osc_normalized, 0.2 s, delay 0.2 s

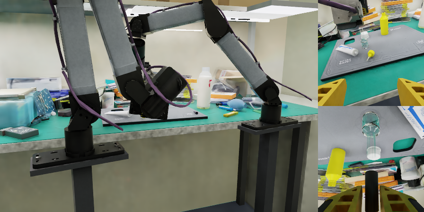R 348 34 133, 56 -20 -80, 35 94 1, 16. L 124 82 89, 93 -33 -17, -36 -92 -15, 58. Camera -582 382 238, 89 -42 -19, -43 -90 -1

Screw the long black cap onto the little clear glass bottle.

[0.001, 0.000, 0.003, -0.001, -0.004, 0.002, 0.79, 0.014, -0.003, 0.032, -0.029, -0.014, 0.015, -0.21]
